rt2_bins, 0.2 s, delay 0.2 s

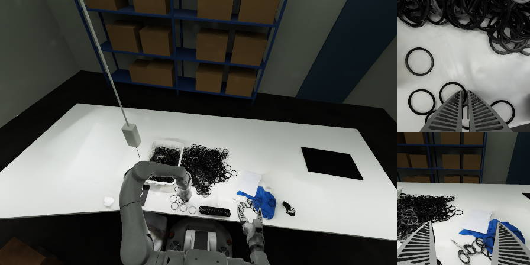R 355 -262 228, 93 -1 -37, -1 -100 1, 119. L 437 145 14, 0 0 -100, -25 -97 0, 10. Camera -51 35 1280, 68 5 -73, 10 -99 3

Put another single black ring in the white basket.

0 128 128 128 128 128 128 3 128 128 140 128 128 128 255
